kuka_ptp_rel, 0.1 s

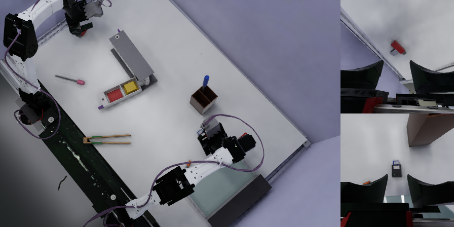R joints -12 134 114 -75 -46 -96, 451 -295 60, 8 71 -70, 99 -11 0, 58. L joints 24 118 94 -61 4 48, 351 473 56, 12 -3 -99, -42 -91 -2, 79. Camera 199 -348 1356, 15 18 -97, 75 -66 0

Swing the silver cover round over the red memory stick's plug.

R: GRIP(58.2)
L: GRIP(80.2)
